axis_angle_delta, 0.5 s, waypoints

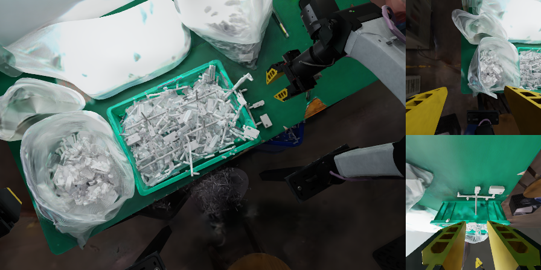R 265 -271 113, 4 53 -84, -100 4 -3, 34. L 281 359 299, 46 1 -89, 2 -100 0, 94. Camera 152 0 749, 15 -8 -99, -48 -88 0

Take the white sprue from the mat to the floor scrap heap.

right position: 0.0 1.7 -1.8; rotation: 0.56 0.54 -0.63 4.9; gripper: 3.4
